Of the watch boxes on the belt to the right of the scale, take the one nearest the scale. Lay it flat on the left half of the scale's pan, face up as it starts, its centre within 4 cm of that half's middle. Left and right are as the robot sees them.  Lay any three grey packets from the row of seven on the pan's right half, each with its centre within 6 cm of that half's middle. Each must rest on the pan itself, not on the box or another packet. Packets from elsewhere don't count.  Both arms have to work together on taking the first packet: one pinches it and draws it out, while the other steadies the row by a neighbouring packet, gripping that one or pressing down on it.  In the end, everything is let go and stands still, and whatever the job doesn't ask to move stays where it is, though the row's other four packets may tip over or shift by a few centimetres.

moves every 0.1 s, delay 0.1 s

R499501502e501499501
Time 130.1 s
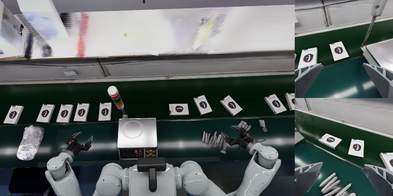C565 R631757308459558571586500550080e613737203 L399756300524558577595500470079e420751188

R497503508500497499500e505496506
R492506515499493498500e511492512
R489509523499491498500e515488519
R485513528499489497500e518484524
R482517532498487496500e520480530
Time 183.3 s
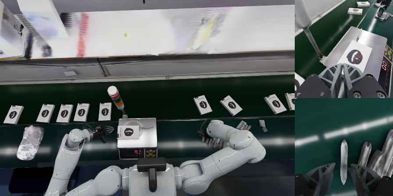C565 R610810305500600500597500476032e609675272 L442759310564567537550500413000e391717207

R501509501
R500509501
R500505501500500500469
R501502501500500500469
R501500501501500500483
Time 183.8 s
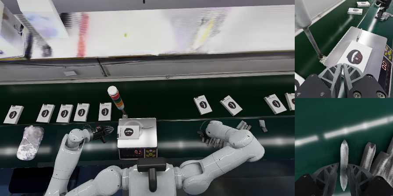C565 R610814305500600500597500476014e610677273 L442759310564567537550500413000e391717207

R501500501501500500490
R501501501500500500490
R501501501500500500490
hold
hold
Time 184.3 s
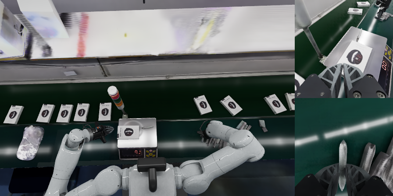C565 R610814305500600500597500477011e610677273 L442759310564567537550500413000e391717207

R501495501
R501491501
R500487500
R499487499
R499487500
R499486500
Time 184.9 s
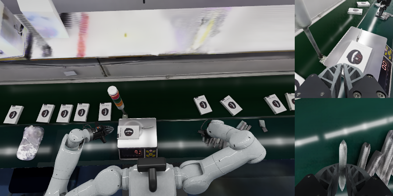C565 R610809306500600500597500476011e609674271 L442759310564567537550500413000e391717207

R500486500
R500487500
R500487499
R499486499
R499487500
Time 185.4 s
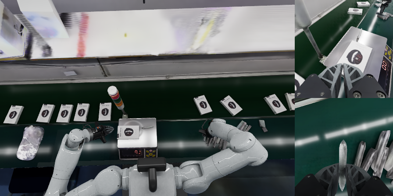C565 R610803306500600500597500476011e606669269 L442759310564567537550500413000e391717207

R500487500
R500492499
R500497499
hold
hold
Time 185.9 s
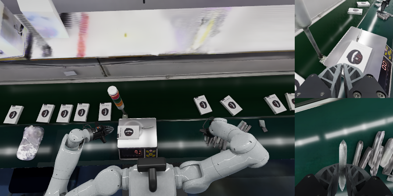C565 R611799306500600500597500476011e604666268 L442759310564567537550500413000e391717207

hold
R497497504501498500491e497498501
R491491516503493499491e492495504
R481482533506486498491e486490507
R468475546508479498491e478487510
R454470552508473498491e471484513
R439467553508467497491e465483514
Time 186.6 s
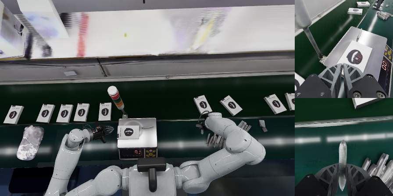C565 R601791320501600509600499500011e597662270 L442759310564567537550500413000e391717207

R425466548507463497491e459483514
R411469537505460497491e454485514
R401475522504457496491e451487513
R396483504501456496491e449490512
R396492486498456495491e448494510
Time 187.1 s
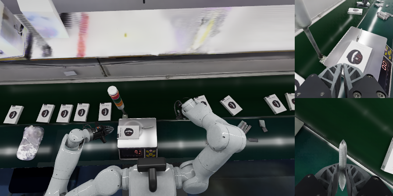C565 R558775339496598518576491564011e576654278 L442759310564567537550500413000e391717207

R402500471497457495491e448498508
R412505460495459495491e451500505
R425509452494463494491e456503504
R439510451494468495491e462505502
R454510455495474496491e469505500
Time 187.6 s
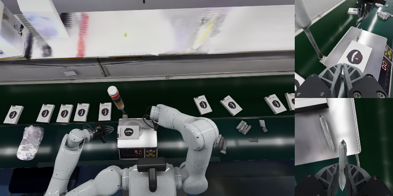C565 R514776322497600506513494599011e552653281 L442759310564567537550500413000e391717207

R468508465496481497491e477504500
R482505478497489498491e487503500
R492502492499495500491e495502500
R497500499
hold
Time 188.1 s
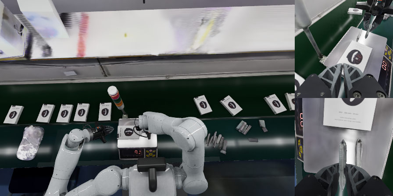C565 R503779310500600500490500599011e543654281 L442759310564567537550500413000e391717207

hold
hold
R499505500
R499510500
R500514499
R501515499
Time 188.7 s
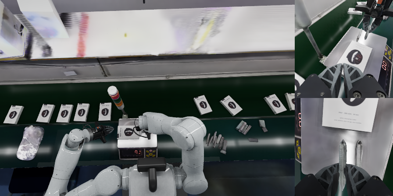C565 R502781311499600501489499599011e543655282 L442759310564567537550500413000e391717207

R501514500
R500513500
R499510500
R500508500
R500505501
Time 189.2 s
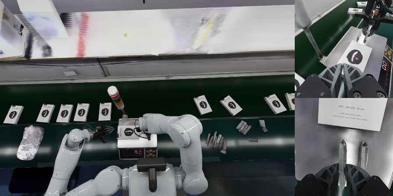C565 R502787310499600500489500599011e541658286 L442759310564567537550500413000e391717207

R500502501e503503505
R499500501500501500522
R499500500500501500522
R499500501500500500516
hold
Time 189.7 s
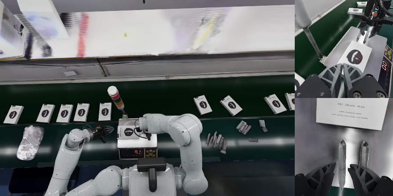C565 R503788310500600500489500599030e541659287 L442759310564567537550500413000e391717207

hold
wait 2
R500495500
R500490500
R499486501
R500486500
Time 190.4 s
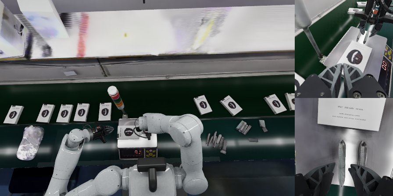C565 R502786310500600500489500599032e542658286 L442759310564567537550500413000e391717207

R500486500
R500486500
R500486500
R501487500
R501492500
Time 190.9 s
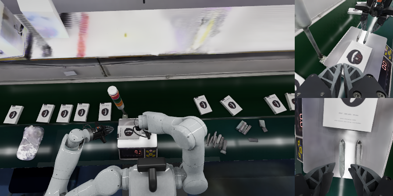C565 R502779311500600500489500599032e544655282 L442759310564567537550500413000e391717207

R500497500
hold
hold
R503499503500502500500e503499500
R509498512501507502500e508499501
R519496526502515504500e516499502
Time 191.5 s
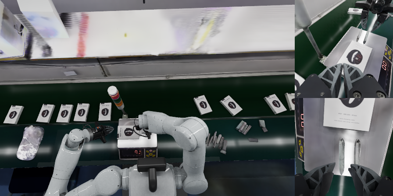C565 R503778312499600501491499600032e546654282 L442759310564567537550500413000e391717207

R530494538503523505500e524499503
R542494547503529506500e531500504
R557495551503534506500e537501504
R572499549503538506500e542503503
R585505542502541506500e545506501
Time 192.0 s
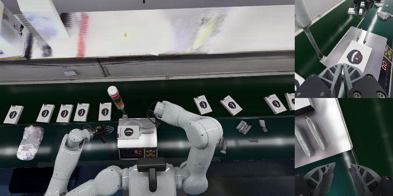C565 R524775332492599508539496592032e560654283 L442759310564567537550500413000e391717207

R597510532501544506500e547508499
R605517518499545504500e548511497
R609524502498545503500e548514495
R608530485496544502500e546516493
R602534468494542501500e543518491
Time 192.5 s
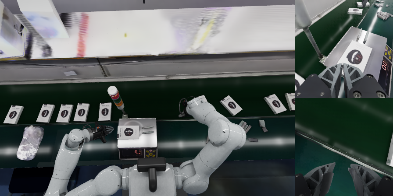C565 R575783341493599515593501536032e584659281 L442759310564567537550500413000e391717207

R592536456493539500500e539518490
R579535448493534500500e534518490
R565532447493529500500e528517490
R549526451493524499500e523515491
R534519461494518499500e516511493
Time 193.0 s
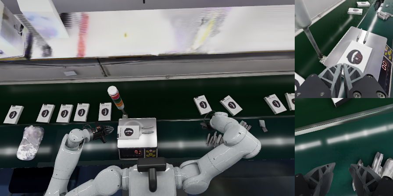C565 R615800316500600505597501474032e601668276 L442759310564567537550500413000e391717207

R519511476497510500500e509507496
R509505490499504500500e504503498
R502501498
hold
hold
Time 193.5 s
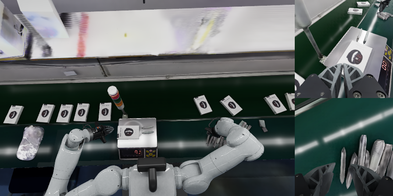C565 R622804308500600500593500462032e605671274 L442759310564567537550500413000e391717207

hold
R501504504
R501508507500501499500
R500510508500502500500
R499510509
R500510506500501500500
R500510504
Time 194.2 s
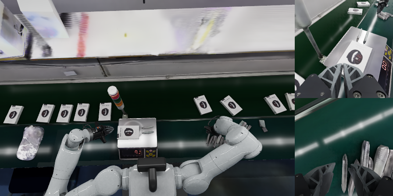C565 R622807311500600501592500460032e606674277 L442759310564567537550500413000e391717207

R500510502
R500510501
R499510499
R500510499
R499507496
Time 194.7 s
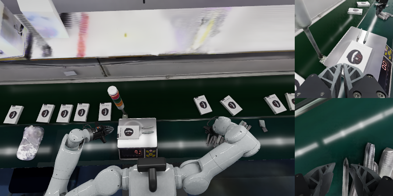C565 R622812312500600500592500460032e607678278 L442759310564567537550500413000e391717207

R497505493
R496503490
R496501490
R499500494499500500469
R501500497500500500469
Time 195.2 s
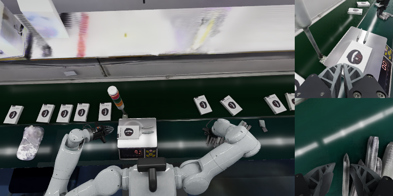C565 R620814309500600500592500460025e607678278 L442759310564567537550500413000e391717207

R503500498500500500483
R503500498500500500491
R502495499500500500491
R501490500500500500491
R500488500
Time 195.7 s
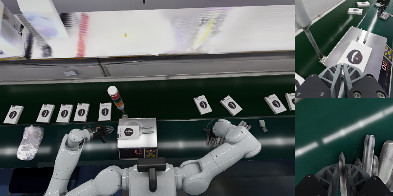C565 R621813308500600500591500459010e607677277 L442759310564567537550500413000e391717207

R499487500
R499487499
R500487500
R500487500
R500487500
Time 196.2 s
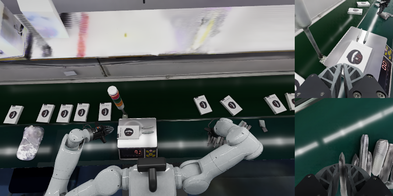C565 R622807308500600500592500460010e605672275 L442759310564567537550500413000e391717207

R499487500
R499487500
R499487500
R500487500
R500492500
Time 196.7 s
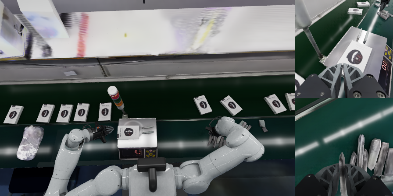C565 R621800308500600500592500460010e603668273 L442759310564567537550500413000e391717207

R500497500
R499500498
hold
hold
hold
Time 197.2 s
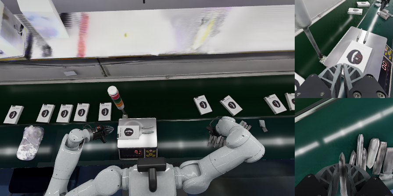C565 R621799308500600500592500460010e602667273 L442759310564567537550500413000e391717207

hold
R497498504500499500491e498499501
R489494514502495500491e494496503
R478488528504488500491e489493505
R465482538505482500491e483490506
R451476545507477500491e478487507
R437473547507473500491e473485508
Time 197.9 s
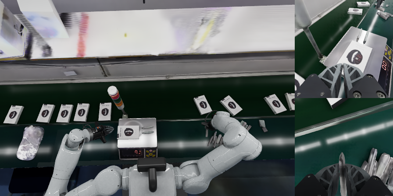C565 R611793320500600506598501478010e597664275 L442759310564567537550500413000e391717207

R425471545507469499491e468484509
R414471538506465499491e464484508
R404473526505462499491e461485507
R398477512504460497491e458486506
R396482497502459497491e456488504
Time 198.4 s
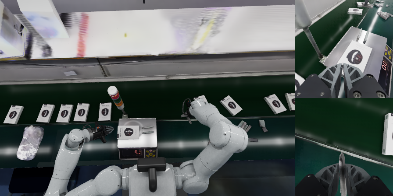C565 R570778340495599516592499538010e579656279 L442759310564567537550500413000e391717207

R398488483500458497491e455491503
R405494470500459495491e455493501
R413501457498460495491e456496499
R424505449497462495491e459498498
R437508446497465494491e462500497
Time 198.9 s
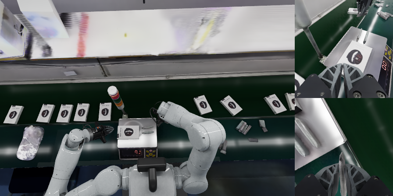C565 R522774328493599510543494590010e557652280 L442759310564567537550500413000e391717207

R450510445496468494491e466501496
R462510448496473495491e471502496
R473509456497478496491e478502496
R482507467497484497491e484502497
R490504480498491498491e490502499
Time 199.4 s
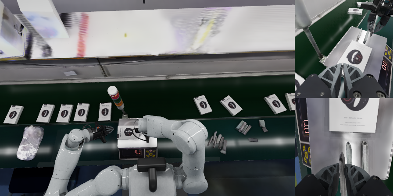C565 R500779304499600502495498600010e543652278 L442759310564567537550500413000e391717207

R495502492499496500491e496501500
R498501498
hold
hold
hold
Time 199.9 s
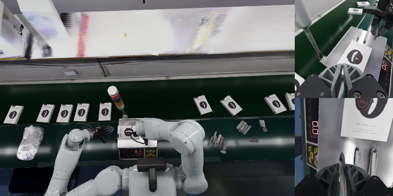C565 R498779301499600500490500599010e540653278 L442759310564567537550500413000e391717207

R500505500
R500510500
R500513499
R500514499
R500514500
R500513500e501510514
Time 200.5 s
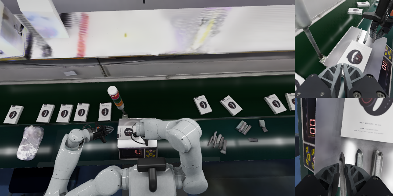C565 R499785301499600500489500599010e538655281 L442759310564567537550500413000e391717207

R499509500e504509514
R498507499
R497503500
R498500501
R498499502501500500523
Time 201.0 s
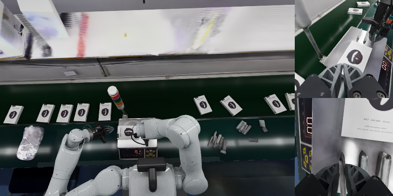C565 R499788300500600500489500599010e539658285 L442759310564567537550500413000e391717207

R498500501501500500523
R498500501501500500516
hold
hold
hold
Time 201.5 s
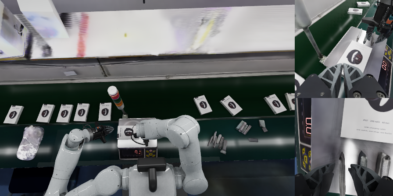C565 R498789301500600500489500599031e539658284 L442759310564567537550500413000e391717207

hold
R500494500
R500489500
R500487500e512495499
R501487500e512495499
R500487499
R500487500
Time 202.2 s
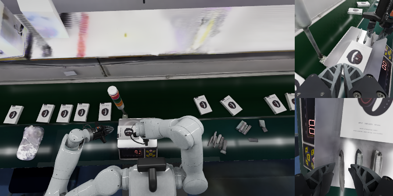C565 R498783301500600501489499599031e542656283 L442759310564567537550500413000e391717207

R500487500
R500487500
R501492500
R501497500
hold
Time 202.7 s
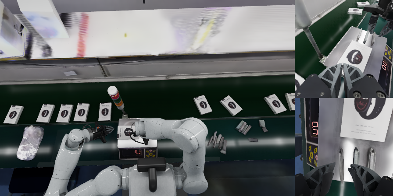C565 R498778301500600501489499599031e544653280 L442759310564567537550500413000e391717207

hold
R502498501e504500501
R506494505500502501500e512498501
R512489511501504503500e524497501
R519484517502506503500e535496501
R524481519502508504500e545498499
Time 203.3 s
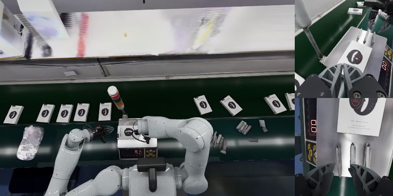C565 R502774304498600502493498600031e552653280 L442759310564567537550500413000e391717207

R528480519502509506500e553500497
R533480518501510507500e560504494
R535482515501510507500e563509491
R534485511501510508500e564515489
R533489507500510509500e563521486
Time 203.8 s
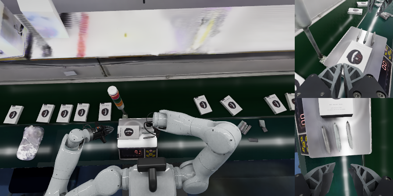C565 R518765313488599507509494599031e579655277 L442759310564567537550500413000e391717207

R530493503499510509500e560526483
R526496499499509509500e555531482
R522499496499508509500e549533481
R517501495499507509500e541533481
R512502494499506508500e533532483
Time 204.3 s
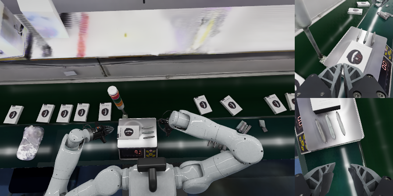C565 R532762314475596510525496597031e607669268 L442759310564567537550500413000e391717207

R508502494499505507500e526528486
R505502495499503505500e518522489
R503501497499502503500e510513494
R501501498e504505497
hold
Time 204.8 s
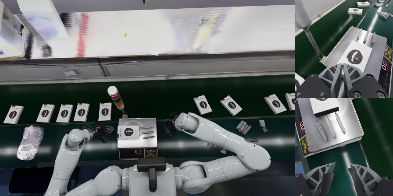C565 R535763312467594511531500595031e617680262 L442759310564567537550500413000e391717207

hold
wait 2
L500500500500500500532
L500500500500500500532
L500500500500500500522
L500500500500500500505
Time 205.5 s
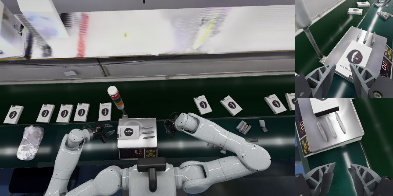C565 R535763311467594511531500595031e617680262 L442759310564567537550500413028e391717207

hold
hold
hold
hold
hold
